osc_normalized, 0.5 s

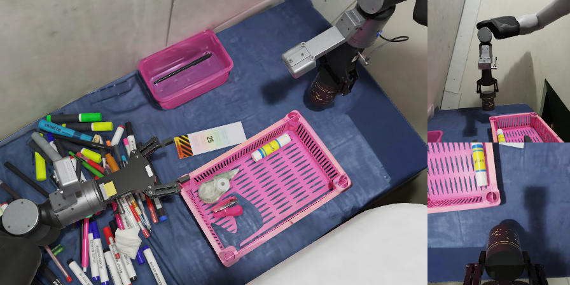R 359 -379 126, 0 7 -100, 99 -14 -1, 54. L 363 -18 171, -13 -99 0, -99 13 0, 70. Camera 124 51 900, 30 -19 -94, -54 -84 0

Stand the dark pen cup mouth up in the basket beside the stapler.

[-0.017, 0.343, 0.066, 0.533, -0.085, -0.004, -0.12, 0.000, 0.000, 0.000, 0.000, 0.000, 0.000, -0.99]
